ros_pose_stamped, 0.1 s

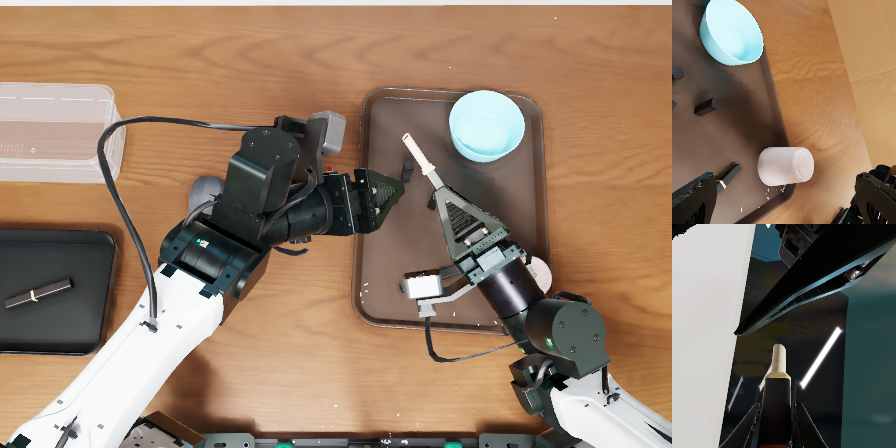R 281 -80 285, 77 57 29, -43 11 90, 14. L 303 -7 248, 41 -78 -47, -29 -60 75, 66. Camera 26 42 908, 34 0 -94, 0 -100 0
right_pose: {position: {x: 0.2813, y: -0.0803, z: 0.2853}, orientation: {x: 0.169, y: 0.570, z: 0.644, w: 0.482}}
right_gripper: {position: 0.0139}
left_pose: {position: {x: 0.3033, y: -0.0066, z: 0.2485}, orientation: {x: 0.855, y: -0.035, z: 0.258, w: 0.448}}
left_gripper: {position: 0.0657}

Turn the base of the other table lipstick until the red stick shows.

right_pose: {position: {x: 0.2813, y: -0.0801, z: 0.2863}, orientation: {x: 0.165, y: 0.569, z: 0.641, w: 0.488}}
right_gripper: {position: 0.0000}
left_pose: {position: {x: 0.2950, y: -0.0079, z: 0.3030}, orientation: {x: 0.833, y: 0.052, z: 0.199, w: 0.514}}
left_gripper: {position: 0.0664}
